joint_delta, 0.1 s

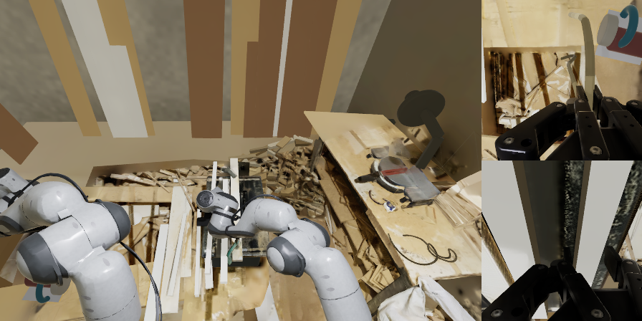R joints 26 61 19 -73 -57 144 72, 660 195 27, 46 4 -88, -8 100 0, 40. L joints 11 26 46 -105 -21 121 53, 389 799 203, -1 0 -100, -23 97 0, 10. Camera -73 36 1136, 70 1 -71, 5 -100 3

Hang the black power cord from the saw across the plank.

R499495500494500500501502 L517529478480473547519490
